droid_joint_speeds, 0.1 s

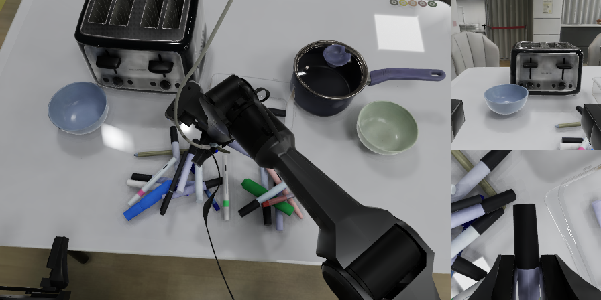R joints 39 124 -117 -6 67 -15, 410 10 115, 27 11 -96, 82 -54 17, 15. L joints -2 2 0 2 4 -3, 181 284 193, 100 -3 4, -2 -100 -5, 88. Camera 111 -14 692, 42 1 -91, 3 -100 0

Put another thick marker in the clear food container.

[-0.29, 0.18, -0.35, 0.16, 0.06, -0.66, 1.00, 0.00, 0.00, 0.00, 0.00, 0.00, 0.00, 0.00]
